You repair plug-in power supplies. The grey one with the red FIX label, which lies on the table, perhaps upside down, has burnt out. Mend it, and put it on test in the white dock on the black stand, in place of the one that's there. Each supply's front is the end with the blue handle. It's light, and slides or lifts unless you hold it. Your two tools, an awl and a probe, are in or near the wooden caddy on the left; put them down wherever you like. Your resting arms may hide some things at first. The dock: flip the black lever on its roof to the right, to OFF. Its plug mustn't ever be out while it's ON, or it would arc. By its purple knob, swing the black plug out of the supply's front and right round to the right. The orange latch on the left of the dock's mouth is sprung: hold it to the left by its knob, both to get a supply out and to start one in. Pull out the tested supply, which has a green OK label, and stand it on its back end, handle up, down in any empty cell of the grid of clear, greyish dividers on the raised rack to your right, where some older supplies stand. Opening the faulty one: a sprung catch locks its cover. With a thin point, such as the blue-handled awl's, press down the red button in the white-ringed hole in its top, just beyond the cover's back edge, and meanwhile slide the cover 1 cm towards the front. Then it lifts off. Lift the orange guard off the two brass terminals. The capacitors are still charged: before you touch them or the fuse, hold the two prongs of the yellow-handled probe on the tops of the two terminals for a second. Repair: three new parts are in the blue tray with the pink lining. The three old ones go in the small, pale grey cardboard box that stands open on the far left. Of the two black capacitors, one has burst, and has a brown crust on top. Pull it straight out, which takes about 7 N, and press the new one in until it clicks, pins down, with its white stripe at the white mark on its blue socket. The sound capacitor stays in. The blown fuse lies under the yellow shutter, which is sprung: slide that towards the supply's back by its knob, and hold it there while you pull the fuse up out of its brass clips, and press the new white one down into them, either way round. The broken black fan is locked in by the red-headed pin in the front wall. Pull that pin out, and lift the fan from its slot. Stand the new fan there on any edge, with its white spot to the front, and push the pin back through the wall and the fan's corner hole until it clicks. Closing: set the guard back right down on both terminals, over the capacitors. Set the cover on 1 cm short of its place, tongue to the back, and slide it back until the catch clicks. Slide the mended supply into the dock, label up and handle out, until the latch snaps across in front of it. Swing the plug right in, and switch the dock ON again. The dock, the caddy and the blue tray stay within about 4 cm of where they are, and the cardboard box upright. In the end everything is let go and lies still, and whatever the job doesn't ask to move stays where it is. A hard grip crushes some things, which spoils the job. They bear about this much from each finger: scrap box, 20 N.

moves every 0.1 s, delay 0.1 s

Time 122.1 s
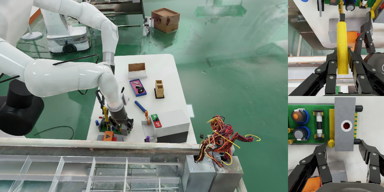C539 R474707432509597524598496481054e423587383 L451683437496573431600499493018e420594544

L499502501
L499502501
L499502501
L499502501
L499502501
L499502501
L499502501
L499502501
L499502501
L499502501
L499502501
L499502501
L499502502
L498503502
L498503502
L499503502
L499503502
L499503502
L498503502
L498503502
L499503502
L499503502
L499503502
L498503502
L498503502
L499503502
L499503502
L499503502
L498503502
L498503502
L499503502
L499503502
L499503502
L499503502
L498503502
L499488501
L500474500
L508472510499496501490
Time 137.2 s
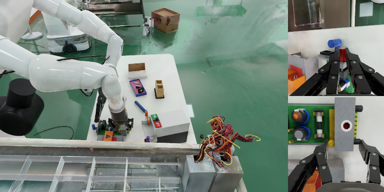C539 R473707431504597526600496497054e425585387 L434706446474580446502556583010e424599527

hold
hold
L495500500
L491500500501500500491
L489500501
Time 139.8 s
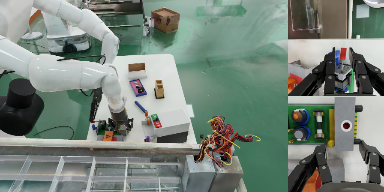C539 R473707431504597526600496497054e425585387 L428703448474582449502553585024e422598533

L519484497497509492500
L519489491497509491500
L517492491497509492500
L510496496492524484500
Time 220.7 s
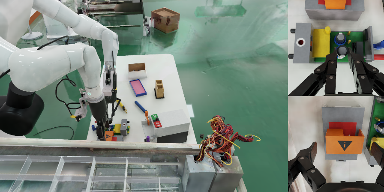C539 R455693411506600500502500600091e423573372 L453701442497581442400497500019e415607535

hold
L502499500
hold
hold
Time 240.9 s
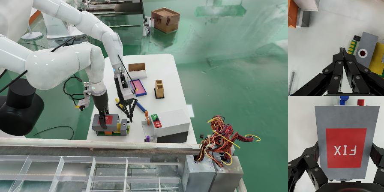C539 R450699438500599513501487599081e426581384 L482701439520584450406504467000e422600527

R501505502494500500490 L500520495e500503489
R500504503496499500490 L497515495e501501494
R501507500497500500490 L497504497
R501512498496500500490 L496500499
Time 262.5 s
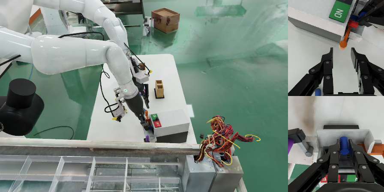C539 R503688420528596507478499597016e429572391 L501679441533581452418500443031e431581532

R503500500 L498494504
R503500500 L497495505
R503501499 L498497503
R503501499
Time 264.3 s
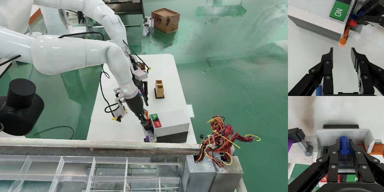C539 R504688420528596507478499597021e429572391 L500677443533581452418500443031e431580534

hold
hold
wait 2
R492488499
R485474498
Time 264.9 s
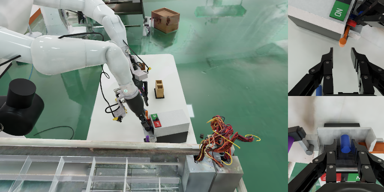C539 R504688420529595507478499597026e429572391 L500677443533581452418500443031e431580534

R490478493
R496481482500505500500 L495494508500500501540
R496479472501511500500 L490487517500501502540
R500483476501509499500 L494490514500500502540
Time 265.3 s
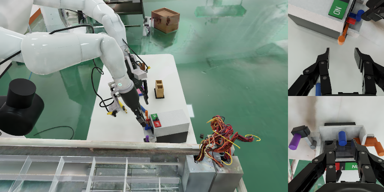C539 R500678418529595508482497598027e428566383 L498675445532582452417500444053e430579537

R505492478501509499473 L492487515499500502538
R508496474502512499473 L484482519498502502526
R510495472502512499484 L488482523499501502513
R510495472502512499500 L487483522499501502500
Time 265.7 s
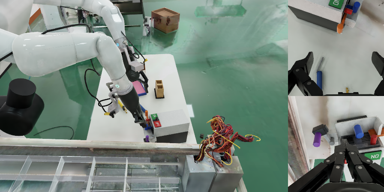C539 R501675409531595506497495600000e426564377 L493669453529582451416497445099e428575545

R510495472503514499500 L485480522499502502500
R509495474502512499500 L488483522499501503500
R510501476502511499500 L489483519
R512507477502511499500 L487483519499501502500
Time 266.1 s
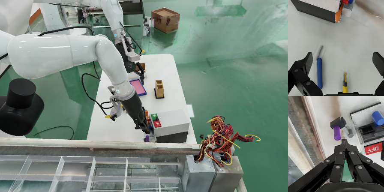C539 R504674400533594504512491599000e425564374 L488663461525583450415494447100e424571552

R507515485502509500500 L493489512
R503518498502506500500 L499496503
R495511507504510500500
R489503506505515500500
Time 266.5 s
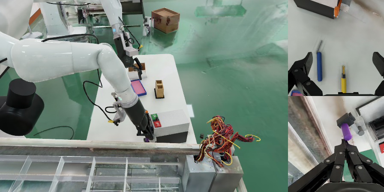C539 R508679397534594504527486595000e425567375 L485659466524583449415492448100e421568557

R488501505504516501500
R490501503504516501500
R492500506505516501500
R493500507505516501500
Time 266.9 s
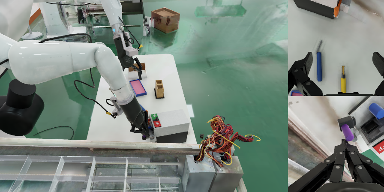C539 R504680401534594504550478584000e424568373 L485659466524583449415492448100e421568557

R496500507505516501500
R497500510505516500500e501506505
R499500511505517500500e502507506
R501501511505516501500
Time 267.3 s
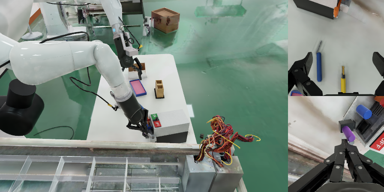C539 R502680405534594503570472566000e425569374 L484659466524583449415492448100e421568557

R504500511505515501500
R504500510505515500500
R505499510504512500500
R506499508503508500500
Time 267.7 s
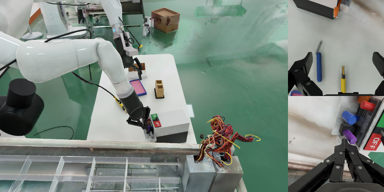C539 R503680410534594503583469546000e426570378 L485659466524583449415492448100e421568557

R501491503502503499500
R496482499
R507476499503499495500
R516478498504500494500
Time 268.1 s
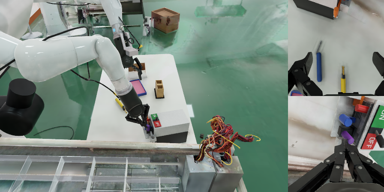C539 R502676412535593504584466542000e426569377 L485659466524583449415492448100e421568557

R516483498504500494500
R511488498503500496500
R510494496
R511496497
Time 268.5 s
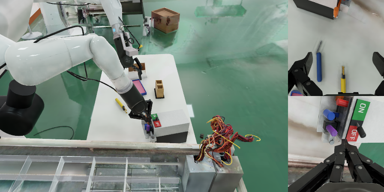C539 R507671412541591510581459541000e424568372 L485659466524583449415492448100e421568557

R512496500
R510497501
R508497499
R508497499
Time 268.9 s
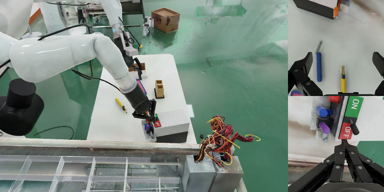C539 R511670413541591510581459541000e425567375 L485659466524583449415492448100e421568557

R508497499
R507497500
R505498499
R502499498
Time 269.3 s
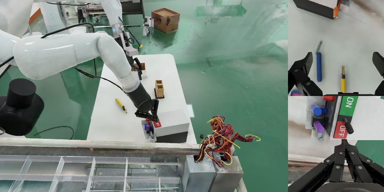C539 R514669413541591510581458540000e426567378 L485659466524583449415492448100e421568557

R501499498
R501499498
R501499497
R500499497
R500499498
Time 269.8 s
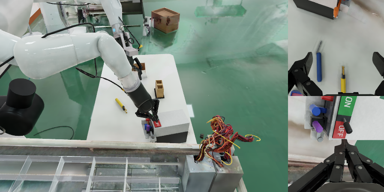C539 R514669413542590510581458540000e427567378 L485659466524583449415492448100e421568557

R500499498
R500500498
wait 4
R504507503
R508513506501501500500
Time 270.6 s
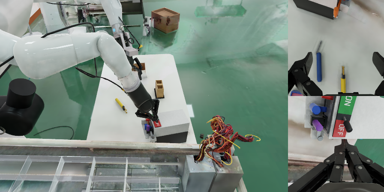C539 R515669413542590509582458540000e427567378 L485659466524583449415492448100e421568557

R504510513
R499503516
R499500511
R498501509
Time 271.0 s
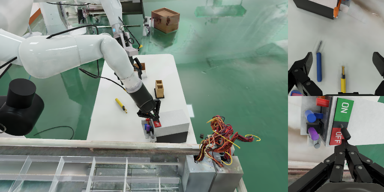C539 R516672416542590510582458538000e428569382 L485659466524583449415492448100e421568557

R497501509
R497501511
R498501507
R498501506
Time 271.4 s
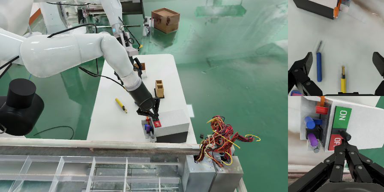C539 R515672419542590510582458539000e428569383 L485659466524583449415492448100e421568557

R497501507
R497501510
R497501509
R498501506
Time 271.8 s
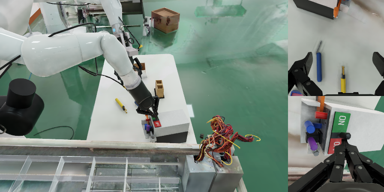C539 R515672421542590509582458538000e428569384 L485659466524583449415492448100e421568557

R499501504
R499501504
R498501504
R498501504
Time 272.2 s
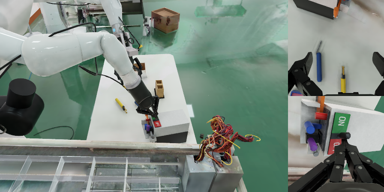C539 R515672421542590509582458539000e428568384 L485659466524583449415492448100e421568557

R498501504
R498501504
R499501504
R499501504
R498500504
R498500504
R499500504
R499501503
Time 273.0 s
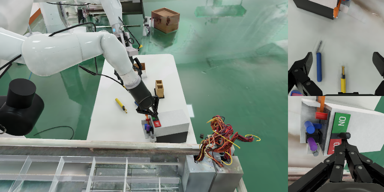C539 R515672422542590509582458539000e428568384 L484659466524583449415492448100e421568557

R499501503
R499501503
R499500503
R499500503
R499501503
R495488496500500500540
R492475488500500500540
R484461486500500500540
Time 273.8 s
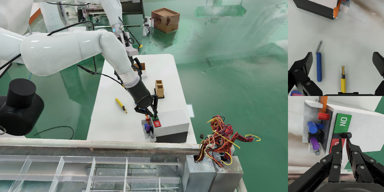C539 R512669422541591510582458540018e428566382 L484659466524583449415492448100e421568557

R477454483499502499540
R478457486499501499540
R482463486499501499540
R492479489499501499533
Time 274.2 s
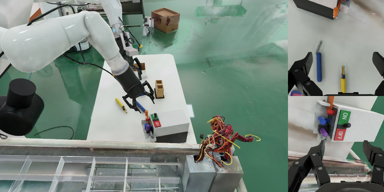C539 R502653420541591510582459539074e425558373 L484659466524583449415492448100e421568557

R501492492499501499520
R503498492499501499509
R504498493
R505498492
